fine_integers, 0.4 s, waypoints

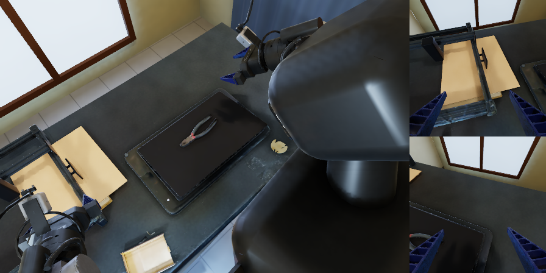R 441 -310 205, 79 24 -57, 29 -96 0, 103. L 442 316 197, 79 -21 -57, -28 -96 -3, 103. Camera 71 207 845, 34 -37 -87, -73 -68 0
44082,-31026,20543,-26404,-3904,-13856,10340,44210,31645,19680,26693,-4061,13941,10340

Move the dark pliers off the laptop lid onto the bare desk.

43521,-27977,19347,-26066,-7248,-11846,9412,44210,31645,19680,26693,-4061,13941,10340
